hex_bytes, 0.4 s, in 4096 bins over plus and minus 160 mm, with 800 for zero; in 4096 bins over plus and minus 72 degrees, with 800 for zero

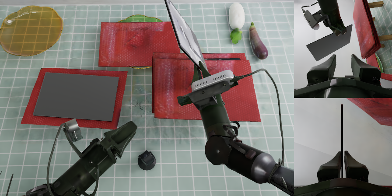R 120 562 366, -14 6 99, -87 48 -15, 6. L -51 575 207, 69 6 72, -13 99 4, 30. Camera 813, -2 89 45, 100 2 0

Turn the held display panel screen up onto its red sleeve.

85C83C75D810824C6EFFF969B9A78A6879177A8B0A
